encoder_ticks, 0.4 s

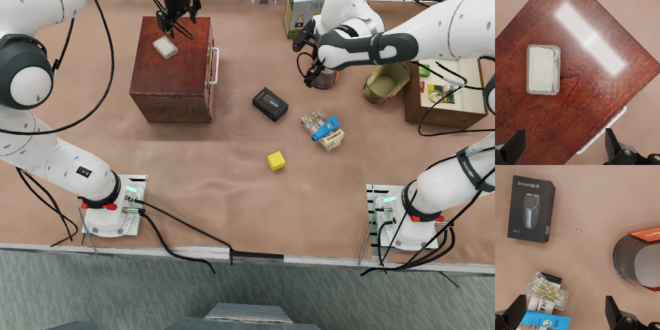R joints 21 4 18 -128 -1 132 -17, 412 -186 190, -1 1 -100, 84 -54 -1, 88. L joints -21 0 -7 -112 1 110 -74, 490 270 318, 1 5 -100, 71 -70 -3, 88. Camera -248 27 1080, 34 2 -94, 4 -100 0
2287,2090,2258,595,2037,3546,1853,88,1806,2051,1973,773,2059,3302,1209,88

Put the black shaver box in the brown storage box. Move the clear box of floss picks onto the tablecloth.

2341,2194,2273,696,1978,3539,1991,88,1835,2019,2004,751,2024,3295,1301,88
